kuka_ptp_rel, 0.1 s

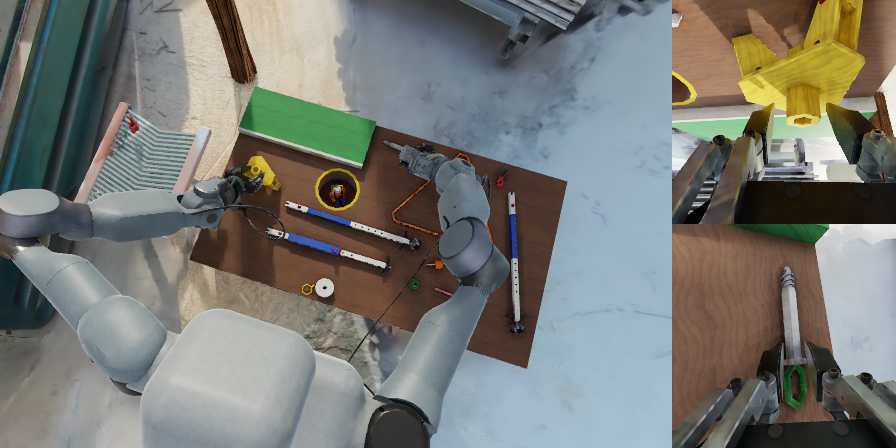R joints -167 -77 62 36 69 16 -16, 717 -122 170, 47 42 -78, 87 -9 48, 20. L joints -3 -25 81 -105 85 -2 33, 499 277 229, 64 -10 -76, 14 99 -1, 45. Camera 115 -83 1541, 23 7 -97, 30 -95 0

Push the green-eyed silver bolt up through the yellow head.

R: PTP_REL {A1 -0.54, A2 -0.37, A3 0.11, A4 -0.99, A5 0.12, A6 0.14, A7 -0.39}
R: GRIP(19.5)
L: PTP_REL {A1 0.10, A2 -0.25, A3 0.00, A4 0.38, A5 -0.02, A6 0.08, A7 -0.18}
L: GRIP(45.6)
